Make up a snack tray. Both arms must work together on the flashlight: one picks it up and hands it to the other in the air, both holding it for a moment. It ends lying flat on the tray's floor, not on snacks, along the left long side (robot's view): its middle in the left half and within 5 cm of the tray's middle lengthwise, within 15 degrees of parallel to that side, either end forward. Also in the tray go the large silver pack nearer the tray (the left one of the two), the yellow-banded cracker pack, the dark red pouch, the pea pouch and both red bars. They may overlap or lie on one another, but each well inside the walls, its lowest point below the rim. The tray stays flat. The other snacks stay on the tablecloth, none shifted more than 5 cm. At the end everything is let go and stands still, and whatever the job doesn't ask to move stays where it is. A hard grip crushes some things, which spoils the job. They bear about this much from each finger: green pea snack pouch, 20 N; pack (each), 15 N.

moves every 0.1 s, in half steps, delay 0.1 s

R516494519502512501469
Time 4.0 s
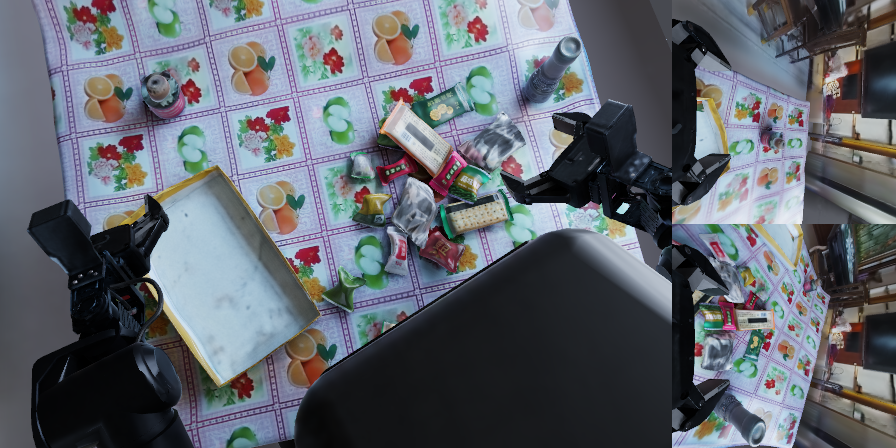C578 R564688319440557556568499573107e621629211 L422687295472556578594497535107e474656180

R533488538502526501469
R552478565503542503476e490516509
R564470584505554504493e487524518
R569470584506552500500
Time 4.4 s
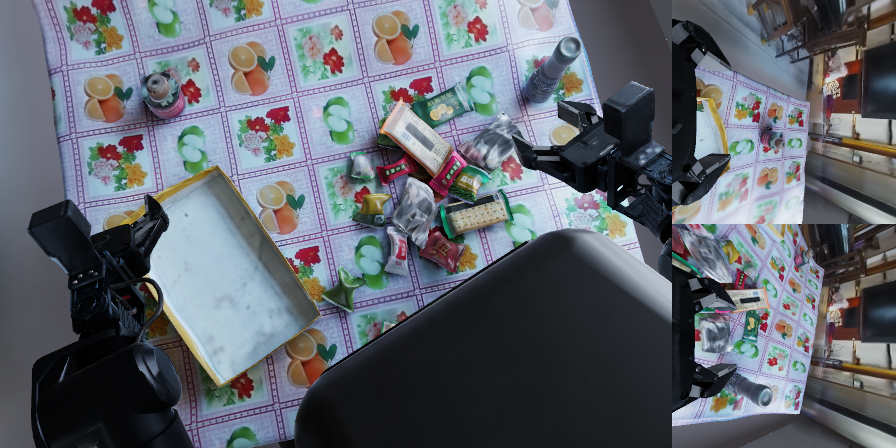C578 R575686330459557571586499550077e617632212 L422687295472556578594497535107e474656180

R561468583507550503500
R547474567505540504500e482532532
R533476553505528504500e504518534
R523488530502516501500
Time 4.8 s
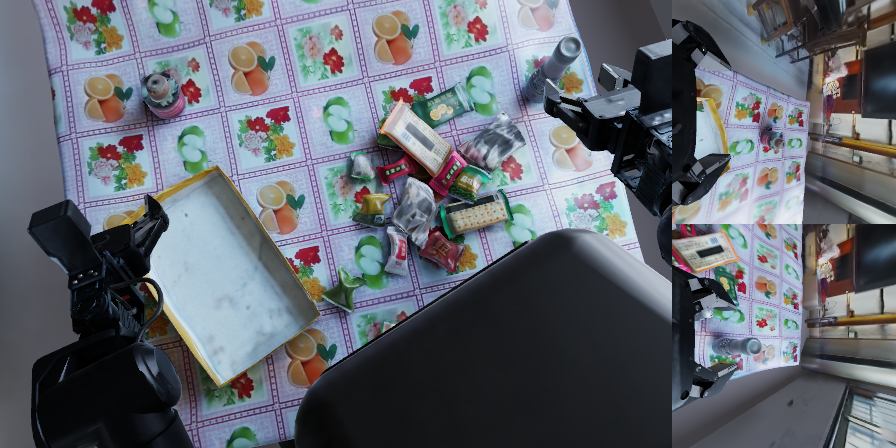C578 R585681343480553582597500523077e613638217 L422687295472556578594497535107e474656180

R513494518502510501500
R505498508e516494508
Re521490506
R501504498
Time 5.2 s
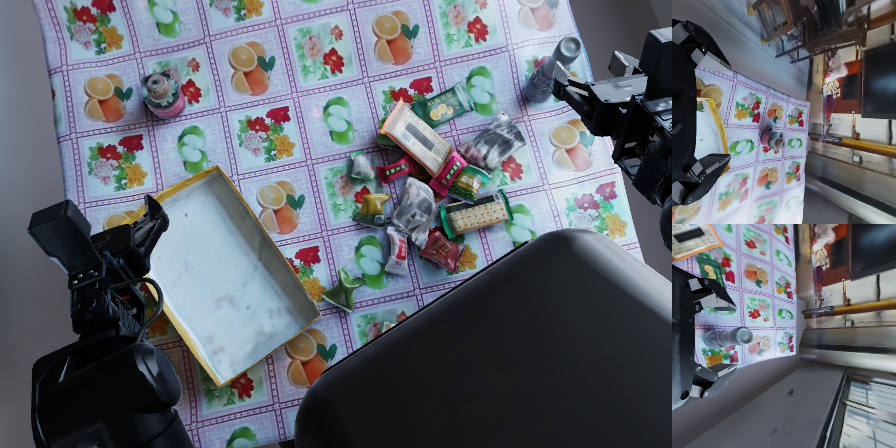C578 R587680346484552584598500519077e615639219 L422687295472556578594497535107e474656180

R499504497
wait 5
R498514516
R494528534
R489532545e520510555
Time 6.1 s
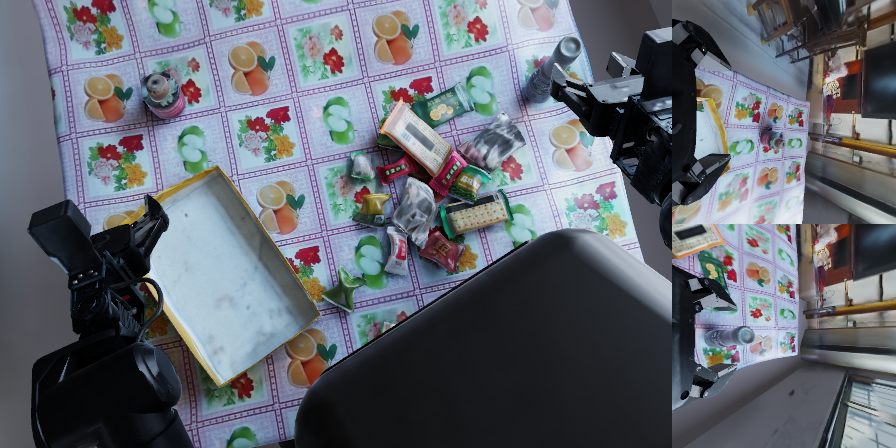C578 R587683348484553583598500519077e616639222 L422687295472556578594497535107e474656180

R486530548e525508559
R491524535
R491514524
R495504513
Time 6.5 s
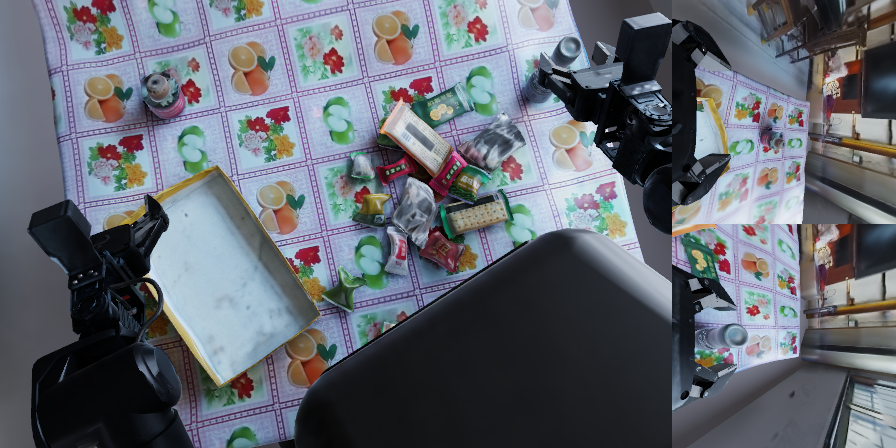C578 R585689355484553583598500519077e619641230 L422687295472556578594497535107e474656180

R498498506e509496510
R499496504e511494506
hold
hold
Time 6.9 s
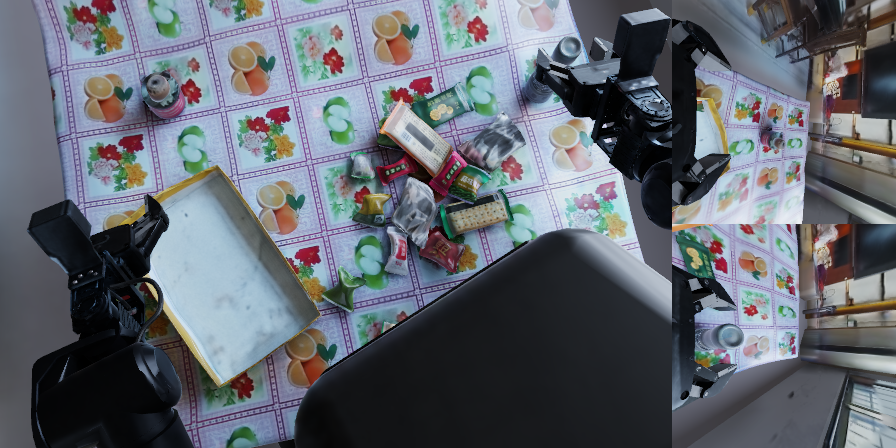C578 R585688356484553583598500519077e619641232 L422687295472556578594497535107e474656180

hold
R500500500500500500460
R500500500500500500460
R500500500500500500460
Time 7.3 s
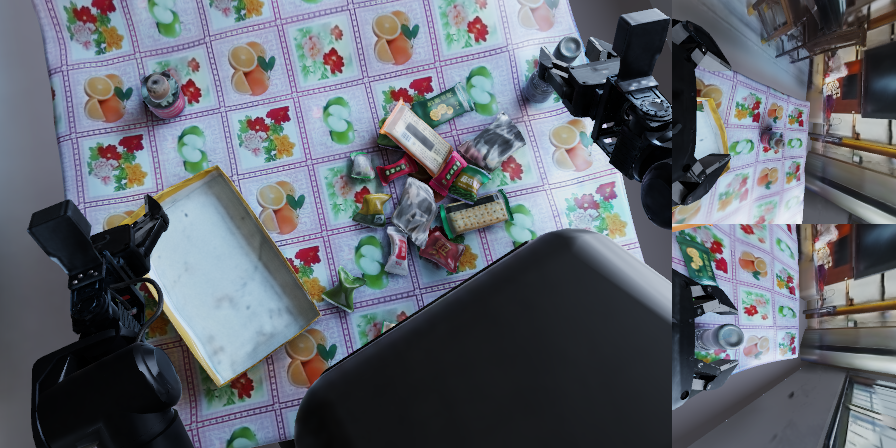C578 R585688356484553583598500519047e620641232 L422687295472556578594497535107e474656180

R500500500500500500460
R500500500500500500464
R500500500500500500464
R500500500500500500464
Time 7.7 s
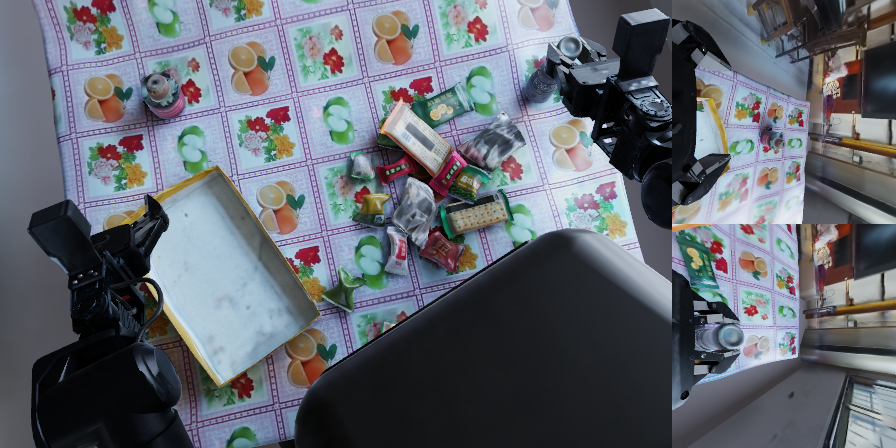C578 R585688356484553583598500519037e620641232 L422687295472556578594497535107e474656180

hold
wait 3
R500492500 L500500500500500500469
R500484500 L500500500500500500469
R493458497497494503490 L523494500502506501477
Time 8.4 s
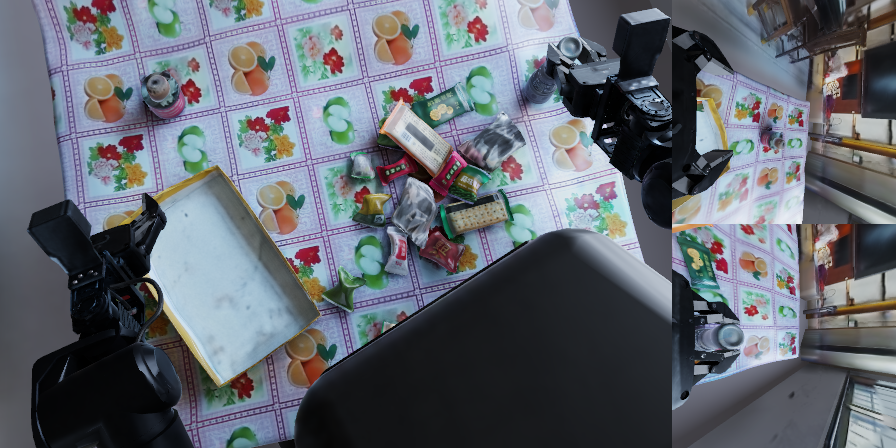C578 R585688355484554583598500519037e621640232 L422687295472556578594497535081e473656179

R484434496495488507490e536476513 L546486498504510500494e478490462
R464406493492476514490e548470527 L579480496506518500500e478486445
R446398484487464518490 L595476491507522503500
R414418472483458521490 L621472492511526500500
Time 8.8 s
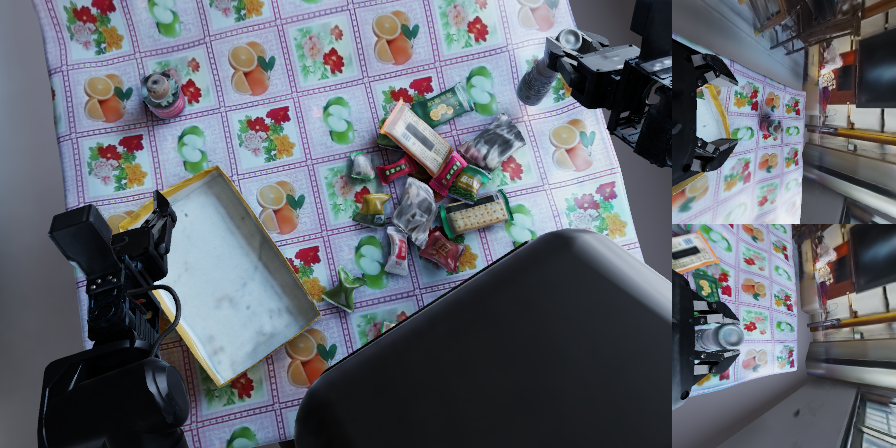C578 R576674351464559572593514535037e626637237 L436682295480551583597497525076e471654172

R389446464483456523490 L628470491511528500500
R371470457482456525490 L630468490510528502500e488480448
R369482457482456525490 L632468490513530501500e481480454
R367490451479456526490 L632468490511530500500
